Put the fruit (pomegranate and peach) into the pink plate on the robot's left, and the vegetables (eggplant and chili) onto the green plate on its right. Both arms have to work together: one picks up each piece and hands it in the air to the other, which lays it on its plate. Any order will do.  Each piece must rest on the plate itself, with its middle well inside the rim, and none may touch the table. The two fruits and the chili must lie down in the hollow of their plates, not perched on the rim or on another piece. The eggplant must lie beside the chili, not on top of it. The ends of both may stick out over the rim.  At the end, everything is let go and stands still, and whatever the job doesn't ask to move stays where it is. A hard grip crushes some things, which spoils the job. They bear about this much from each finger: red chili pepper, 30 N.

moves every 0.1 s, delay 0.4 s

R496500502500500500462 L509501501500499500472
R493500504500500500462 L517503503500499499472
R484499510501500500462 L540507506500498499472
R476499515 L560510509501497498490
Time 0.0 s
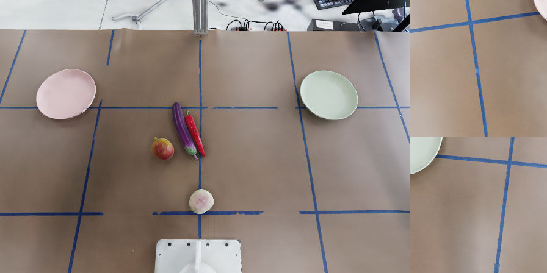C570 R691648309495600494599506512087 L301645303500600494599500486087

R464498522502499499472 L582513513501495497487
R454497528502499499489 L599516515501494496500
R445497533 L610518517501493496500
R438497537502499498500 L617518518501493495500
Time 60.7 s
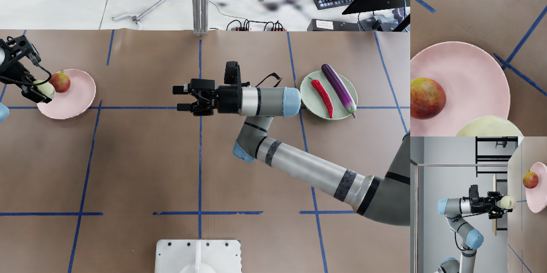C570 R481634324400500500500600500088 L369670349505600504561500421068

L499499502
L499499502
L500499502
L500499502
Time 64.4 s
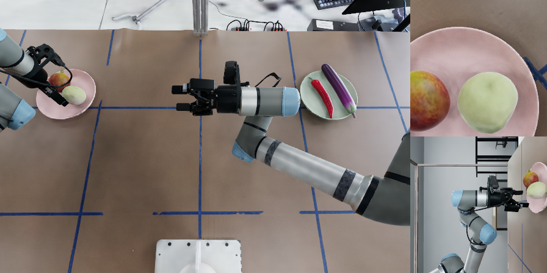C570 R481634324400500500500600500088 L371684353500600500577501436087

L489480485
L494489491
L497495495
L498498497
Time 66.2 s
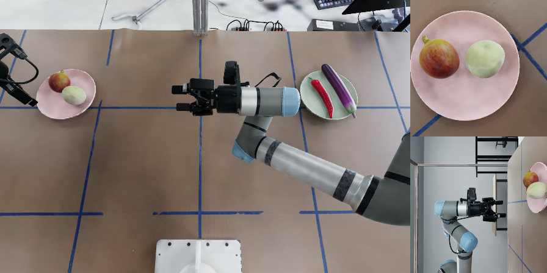C570 R481634324400500500500600500088 L362665343500600500577500436087

done
